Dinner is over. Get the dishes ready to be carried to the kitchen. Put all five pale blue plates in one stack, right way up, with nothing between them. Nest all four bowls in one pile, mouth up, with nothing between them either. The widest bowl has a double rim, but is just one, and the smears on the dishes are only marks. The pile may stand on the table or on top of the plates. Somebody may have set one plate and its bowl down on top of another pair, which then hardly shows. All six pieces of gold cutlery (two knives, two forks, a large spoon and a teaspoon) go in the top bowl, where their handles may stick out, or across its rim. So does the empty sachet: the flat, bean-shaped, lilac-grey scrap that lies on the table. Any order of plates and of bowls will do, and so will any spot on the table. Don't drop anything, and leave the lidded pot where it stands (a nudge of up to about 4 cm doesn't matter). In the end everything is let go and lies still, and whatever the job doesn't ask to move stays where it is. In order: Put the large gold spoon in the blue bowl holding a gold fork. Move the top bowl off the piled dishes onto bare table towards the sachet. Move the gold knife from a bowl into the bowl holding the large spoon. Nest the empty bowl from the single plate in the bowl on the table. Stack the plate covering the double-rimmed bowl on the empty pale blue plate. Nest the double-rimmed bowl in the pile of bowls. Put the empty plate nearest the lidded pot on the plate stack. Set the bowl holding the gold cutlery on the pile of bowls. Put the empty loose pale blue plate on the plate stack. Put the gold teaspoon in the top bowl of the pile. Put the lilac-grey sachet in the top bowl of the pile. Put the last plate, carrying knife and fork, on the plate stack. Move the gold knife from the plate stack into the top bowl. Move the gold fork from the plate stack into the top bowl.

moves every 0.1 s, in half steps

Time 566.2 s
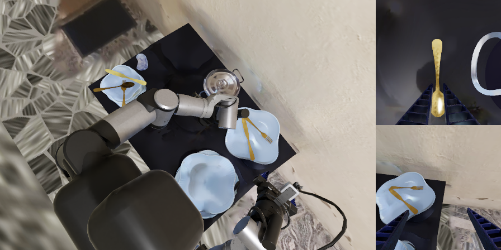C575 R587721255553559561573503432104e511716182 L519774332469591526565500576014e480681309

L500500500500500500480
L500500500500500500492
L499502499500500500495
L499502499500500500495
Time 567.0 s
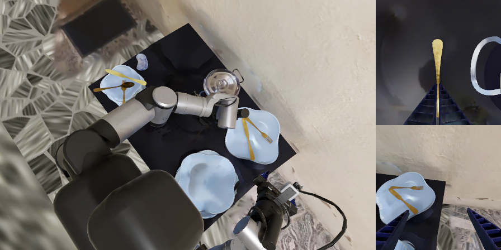C575 R587721255553559561573503432104e511716182 L518770332469591526564500576006e478679312

L507436499
L508458500
L507486502
hold
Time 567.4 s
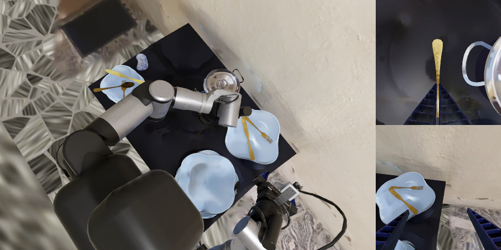C575 R587721255553559561573503432104e511716182 L518764332469591527565500576006e476676316

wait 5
L479484506499498501495
L454472515499496501495
L441472519499494501495
L443474515497496500495
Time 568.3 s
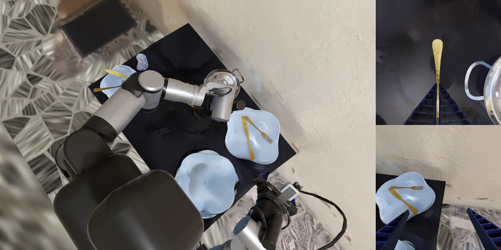C575 R587721255553559561573503432104e511716182 L509758336468591525562501578006e468674323

L443474515497496500495
L441474516499494501495e450464541
L441474516499494501495e453458538
L443472523499496501495
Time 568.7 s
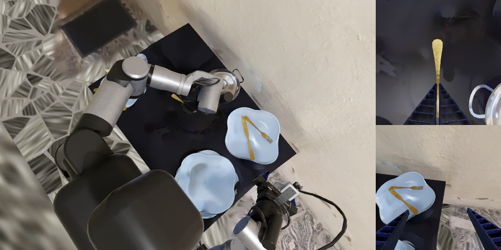C575 R587721255553559561573503432104e511716182 L497752340466592522558502581006e457668332

L443474518
L443474518499494501495
L443474518499494501495
L443474518497494500495e450456519
